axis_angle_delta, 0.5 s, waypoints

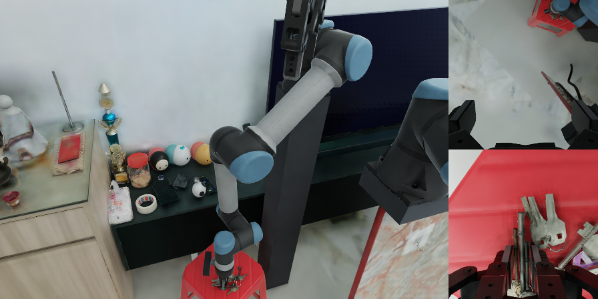R 365 -26 26, 0 0 -100, -35 -94 0, 15. L 334 249 1057, 1 1 -100, -66 -75 -1, 85. Camera 562 623 1212, -24 -77 -59, -96 29 0

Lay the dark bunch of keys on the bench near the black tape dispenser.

right position: 0.1 -2.8 7.6; rotation: 0.20 -0.06 -0.98 5.0; gripper: 0.0
left position: 0.0 0.0 0.0
